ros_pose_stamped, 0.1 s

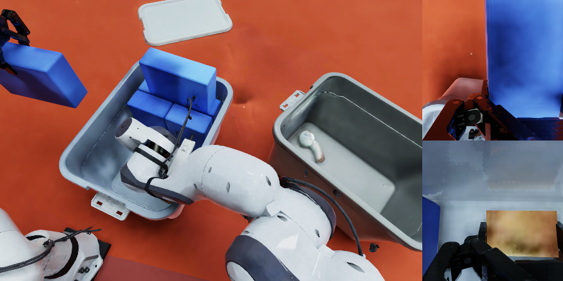R 370 139 15, 2 -46 -89, -100 5 -5, 76. L 407 576 429, 1 0 -100, 100 6 1, 72. Camera 135 -38 855, 44 15 -89, 32 -95 0
right_pose: {position: {x: 0.3696, y: 0.1392, z: 0.0148}, orientation: {x: 0.666, y: -0.707, z: 0.180, w: 0.154}}
right_gripper: {position: 0.0756}
left_pose: {position: {x: 0.4069, y: 0.5763, z: 0.4294}, orientation: {x: 0.684, y: 0.729, z: 0.004, w: 0.001}}
left_gripper: {position: 0.0716}

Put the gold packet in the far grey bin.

right_pose: {position: {x: 0.3689, y: 0.1391, z: 0.0303}, orientation: {x: 0.666, y: -0.707, z: 0.179, w: 0.153}}
right_gripper: {position: 0.0355}
left_pose: {position: {x: 0.4069, y: 0.5762, z: 0.4294}, orientation: {x: 0.684, y: 0.730, z: 0.003, w: 0.000}}
left_gripper: {position: 0.0320}
